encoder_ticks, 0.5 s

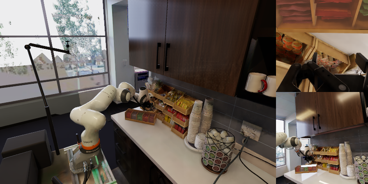R joints 32 67 -3 -60 8 155 -15, 760 445 120, 39 25 -89, -62 78 -5, 80. Camera -129 -869 929, 46 81 -36, 87 -50 0
2414,2812,2014,1368,2142,3815,1879,80

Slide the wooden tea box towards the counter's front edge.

2410,2846,2019,1367,2145,3848,1873,79
